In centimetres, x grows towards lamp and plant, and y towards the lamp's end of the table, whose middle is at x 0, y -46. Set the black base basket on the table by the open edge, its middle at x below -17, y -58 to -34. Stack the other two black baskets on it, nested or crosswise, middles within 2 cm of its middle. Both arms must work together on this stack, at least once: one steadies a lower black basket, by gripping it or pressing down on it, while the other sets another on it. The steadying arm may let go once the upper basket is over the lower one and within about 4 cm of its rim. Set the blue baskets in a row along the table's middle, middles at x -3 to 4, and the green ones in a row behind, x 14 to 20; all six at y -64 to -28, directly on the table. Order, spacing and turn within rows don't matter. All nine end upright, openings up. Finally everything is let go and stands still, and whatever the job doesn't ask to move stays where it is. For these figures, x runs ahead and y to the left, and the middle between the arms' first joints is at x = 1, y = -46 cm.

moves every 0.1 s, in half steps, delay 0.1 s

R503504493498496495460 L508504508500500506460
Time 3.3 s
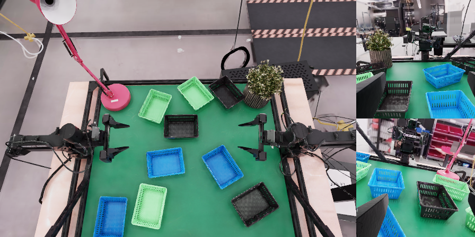C567 R552708319401503510510478597079 L449700317600495505505503400079

R507508483498494490460 L516506518497502512460
R510508482496494490461 L519508521496502514461
R510508482496494490480 L520510519496502514481
R509508484496494490491 L520510519496502514492
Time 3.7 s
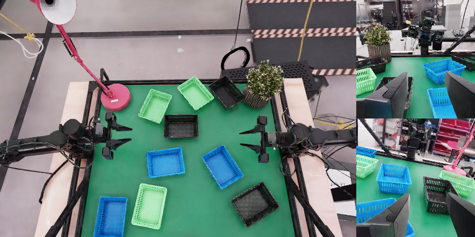C567 R554710315401509506504480598028 L452701321600503504504501400028

R508508482497492488500 L519512521496502516500
R510508482497494488500 L519512521497502516500
R510508482497494488500 L520512519497502516500
R505506489498496495500 L513508514498502510500
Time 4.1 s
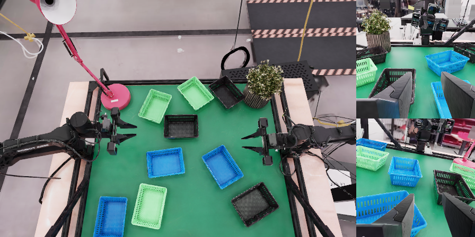C567 R556711312402518501497482598027 L456703325599513502502499400028

R504504491498496495500 L512508512498502510500
R506510485498494490500 L517510516496502514500
R510508481497492488500 L519510521497500516500
R510510481497492488500 L519512521497502516500
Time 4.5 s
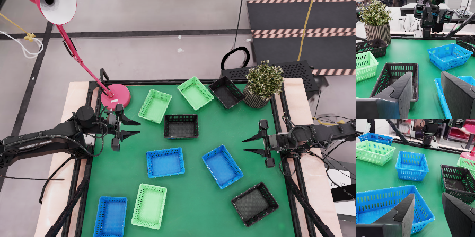C567 R557712308403523496492484598027 L459704328598521500501497400028

R510508481497492488500 L519512521496502516500
R507506490497496492500 L513508514496502509500
R505506489497496492500 L513508514498502510500
R506510485498496490500 L516510518499502513500
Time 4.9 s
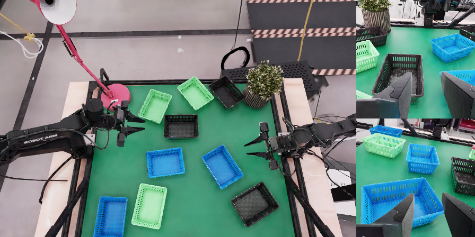C567 R559714306405529492487487598027 L462706331595530499500495400028

R510508481497492488500 L519510521498502514500
R510510481497492488500 L520512519496502516500
R510508481497492488500 L520512519496502516500
R505506487497496492500 L512508514498500510500
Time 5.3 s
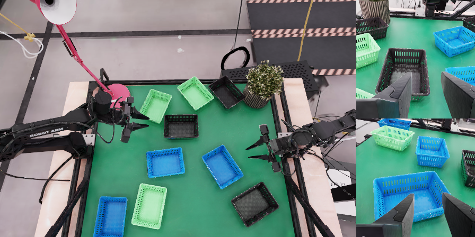C567 R561715302408536486481490598027 L466708335592539497499493400027

R506504492497498492500 L512508514498500510500
R506508485498494490500 L515510517496502514500
R509508480497492488500 L519510521496502516500
R510510481497492488500 L519512521497502516500
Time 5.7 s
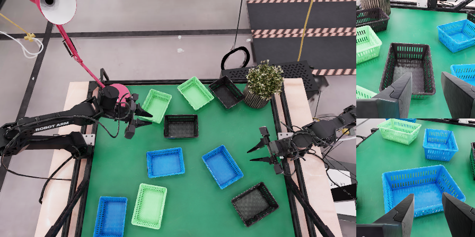C567 R562716299411542482477494597027 L469710338588547495499491400027

R510508481496492490500 L519512521497502516500
R507506490497496492500 L512508514498502510500
R505506487497496492500 L512508514498502510500
R509508484498494490500 L515510517496502514500
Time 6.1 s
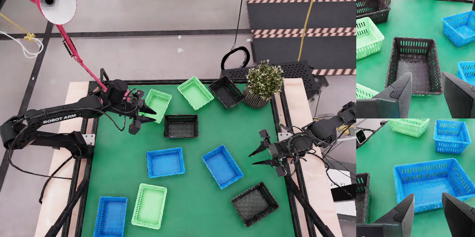C567 R564718297415547477473498596027 L472711341584553493499489401027

R510508481497492488500 L519510521496502516500
R510510482497494488500 L519512521496502516500
R509510480497492488500 L519512521496502514500
R505506487497496492500 L512510514498500510500
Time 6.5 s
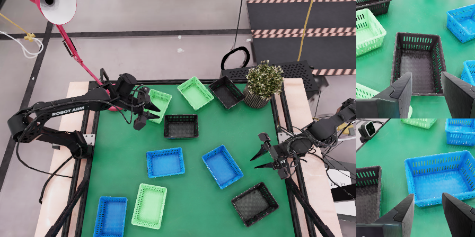C567 R566719293420553472468502595027 L476712345579561490498486401027

R507504490497496492500 L512508514498500510500
R509508484496494490500 L515510517496502514500
R510508482498494488500 L517510520497502516500
R510508481497492488500 L517510520497502516500
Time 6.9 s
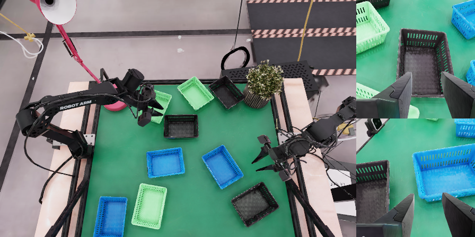C567 R568720289425558467464507593027 L479714349573567488498484401027

R510508482496492490500 L517512520496502514500
R505506489497496492500 L512510514498502510500
R505504487499496493500 L510508513498502510500
R505504489499496493500 L512508514498500510500
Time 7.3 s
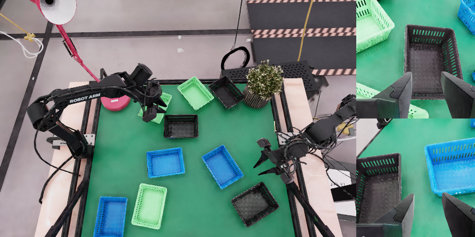C567 R569721287430561463461511592027 L482715352568572486498483402027

R507506488497494492500 L513510516497500512500
R507506490499496493500 L512508514498500510500
R507504490499496493500 L511508511498502510500
R504504491498496495500 L508508512499502508500
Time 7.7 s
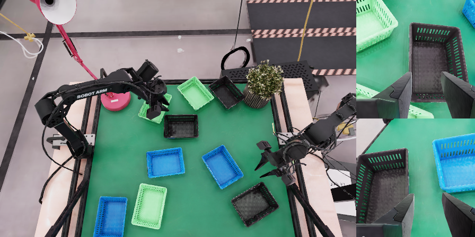C567 R570722285434564460459514590027 L484716354563576485499481402027

R503506493498498495500 L506506511499502508500
R506506492498498495500 L507506509500500506500
R505504493500498496500 L508506508498500506500
R502502494 L504506506
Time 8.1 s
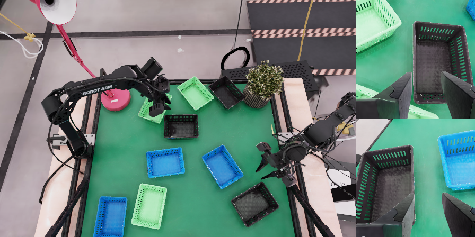C567 R571723283437566458458517589027 L486717356559579484499480402027

R502502496499498497500 L504506506500500506500
R502504494500498496500 L506508507500500506500
R503504493498498495500 L506506507500502506500
R503502493498498495500 L503506508498502506500
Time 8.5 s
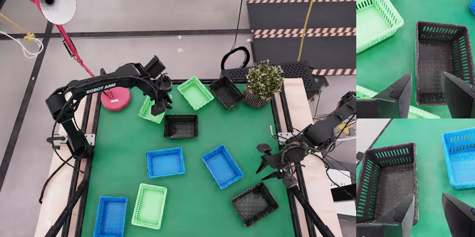C567 R572723282440567457457518588027 L487718357557581483499480402027

R502504494500498496500 L506506507498500506500
R505504493500496496500 L506506507498500506500
R505504493 L506506507500500506500
R502504494497498497500 L505506509500500506500
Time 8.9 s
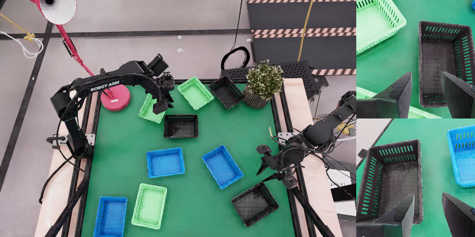C567 R573724280443568455455520587027 L488718359554582482500479402027

R502502494 L504506506500500506500
L502506501
L500504500
hold
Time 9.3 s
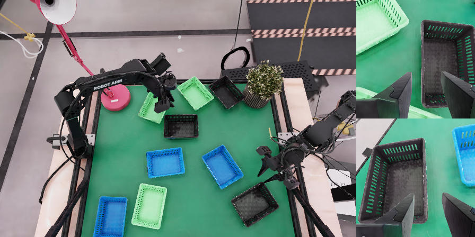C567 R573724279444568453455522587027 L489719359552583482500479402027

hold
L497504501
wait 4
R501508498 L502512496
R503516497501500498500 L503524493
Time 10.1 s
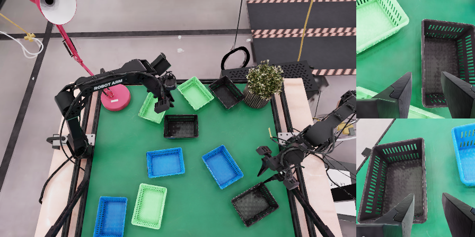C567 R573724280444569454455522587027 L489719360552584482500478402027

R503520497 L504530491
R503518497 L503526493
R500520496 L505526493
R497518492 L505528493
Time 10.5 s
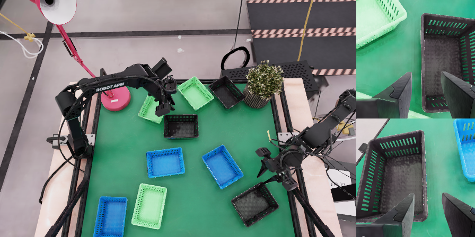C567 R573728279445569454455522587027 L489724358551584482500479402027

R494518493 L505530493
R496520494 L505530493
R496522494 L505530493
R494520493 L505530493
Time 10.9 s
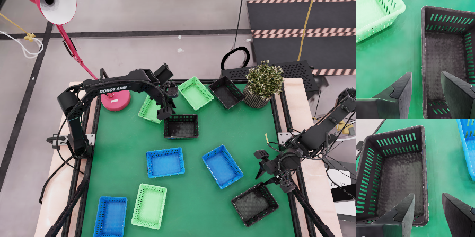C567 R573732278444569454455522587027 L490730357551584482500479402027

R494518493 L505528493
R497516492 L505528493
R497518492 L504526495
R496518494 L505528493
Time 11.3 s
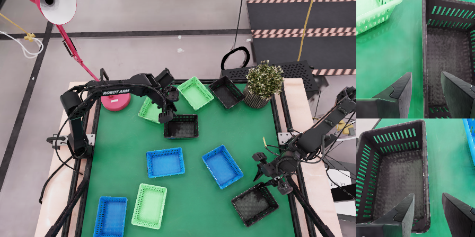C567 R572736276445569454455522587027 L491736355551584482500479402027

R496518494 L505530493
R496516494 L504526495
R497510497501500498473 L502514496498500499472
R498504499501500498473 L501506498498500499472
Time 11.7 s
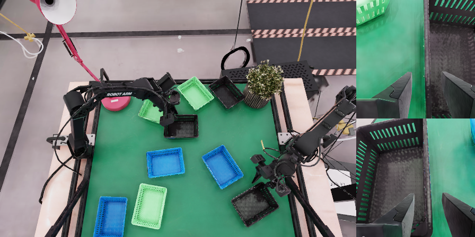C567 R571739275445570455456522587015 L492741354551584481500479402015

R501502498500500500485 L500502500498500499485
R501502498500500500495 L500502500
R500500500500500500495
R500500500500500500495
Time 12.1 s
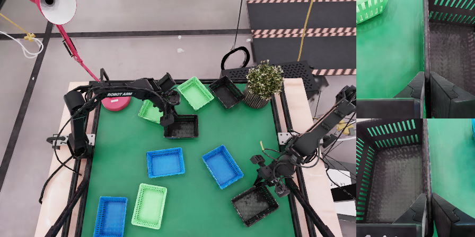C567 R571740275445570455456522587005 L492741354552583481499478403005

R500492500 L500488500
R500486500 L500476500
R500482500 L502468501
R500480500 L502466501
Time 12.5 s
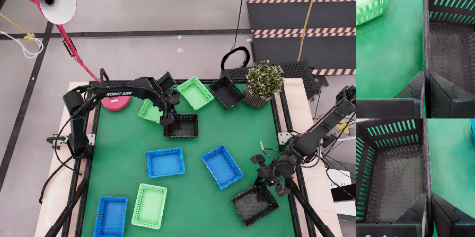C567 R571739275446571455456521587005 L492739354551584480500477403005

R500486500 L502478501
R500486500 L500480500
R501484498 L500474500
R499478497 L502466501
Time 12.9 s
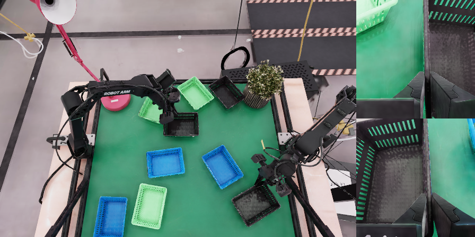C567 R571736275446571455456521587005 L492734354551584480499477403005

R498480499 L502466501
R498480499 L502466501
R500480500 L500468500
R500486500 L500478500
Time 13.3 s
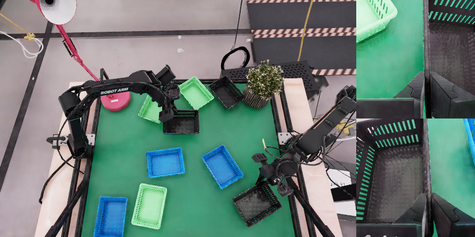C567 R571732275446571455456521587005 L492728354551583480499478403005

R500492500 L502488501
L502496501
hold
hold
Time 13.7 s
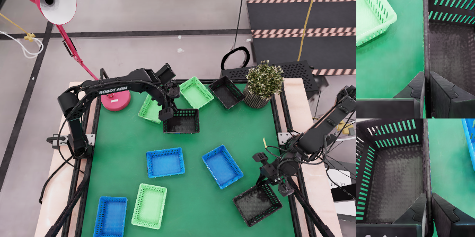C567 R571731275446571455456521587005 L492726354552583481499478403005

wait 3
R494488500 L500498500
R492478499 L501498498502500501496
R489472500499498502495
R491480501
R485486500 L499494497
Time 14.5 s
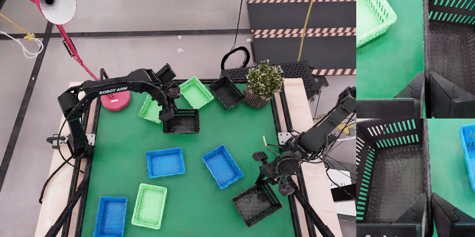C567 R569727275445571455456521587005 L493726354551584481499478402005

R477488497500496500495 L496490498
R473488497 L497486497
R472488499500494500495 L498486495
R474488500 L498486495502498501496
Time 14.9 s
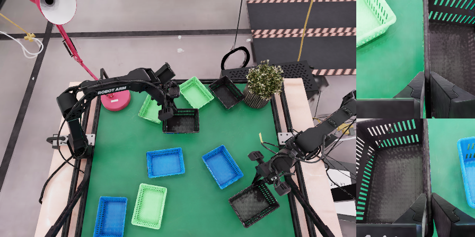C567 R565725275446571454454521586005 L492724354551584481500478402005

R473488497498496499495 L498488495
R473488497 L497486497
R478490500500496500495 L496488498
R477492497 L491494490500496500496
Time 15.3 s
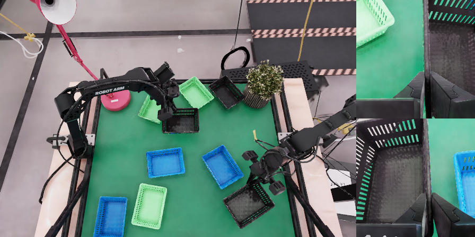C567 R559722275448570452452522585005 L491721353551584482501479402005

R473498497500496500495 L486498481
R470498498500496500495 L482500475500494500496
R470496498500494500495 L481500477500494500496
R470496498 L481500477500494500496
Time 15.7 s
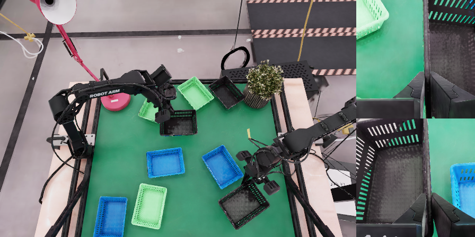C567 R554721274449571451450523584005 L489721349552584483503479402005

R470498498500494500495 L483500478500494500496
R470498498 L483500478502494501496
R475498498500496500495 L485502479502494501496
R475498498 L483502478
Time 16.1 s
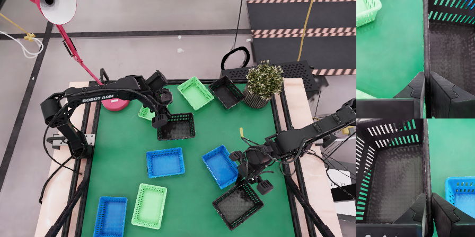C567 R548721274451571449447522582005 L485721345553584486508479403005

R472500499500496500495 L484502476500494500496
R470498498500494500495 L485500474500494500496
R470500498 L485500474500494500496
R470498498500496500495 L482500475500494500496
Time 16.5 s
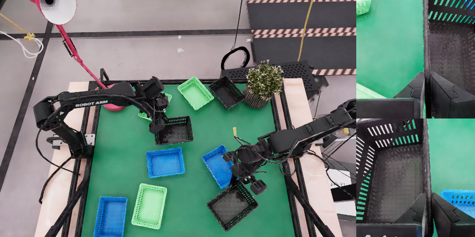C567 R542721274453571447445523580005 L482721340553584488512479403005

R470500498500496500495 L484502476500494500496
R470500498500496500495 L485502474499494502496
R475500498500496500495 L486500477502494501496
R473500497500496500495 L486500477
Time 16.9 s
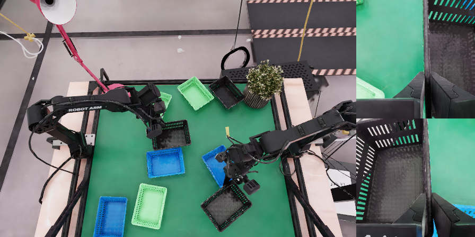C567 R537721273454571446443523579005 L479721335554584490515479404005

R470502498500496500495 L487502475502494501496
R470500498499494502495 L488500471
R470502498 L488500473500494500496
R471500496500496500495 L487502475500494500496
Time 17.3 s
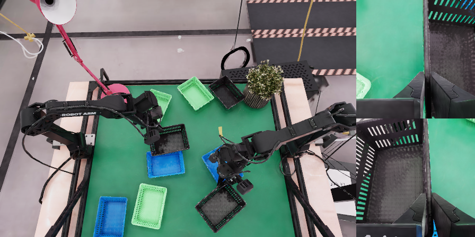C567 R530721273455570445440523577005 L476721330554584493519479404005

R470502498500496500495 L488502473500494500496
R470500498500494500495 L488500473500494500496
R475504498 L490500476500494500496
R475504498500496500495 L491500475502494501496
